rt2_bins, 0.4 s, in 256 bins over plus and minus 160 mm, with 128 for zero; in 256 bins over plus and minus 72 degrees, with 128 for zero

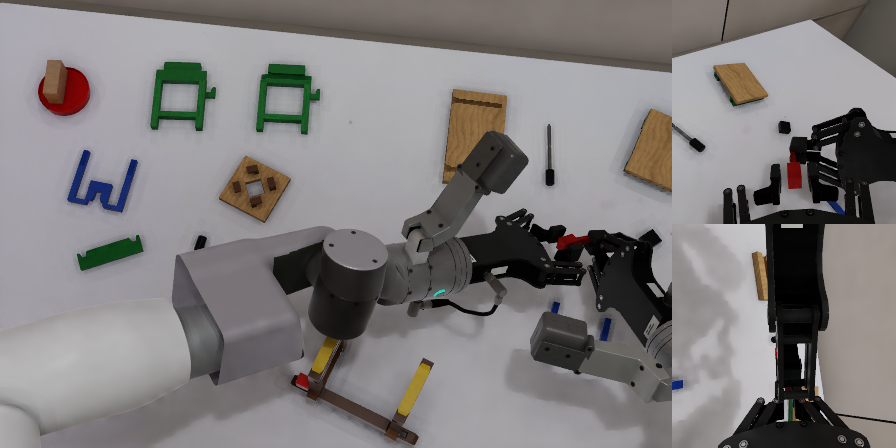R 537 -189 79, 78 39 -48, 55 -7 83, 7. L 524 -154 92, 40 -83 -39, -72 -55 42, 23. Camera 188 36 993, 33 5 -94, 16 -99 0

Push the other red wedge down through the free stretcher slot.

0 128 128 128 128 128 128 255 128 128 128 127 128 128 255
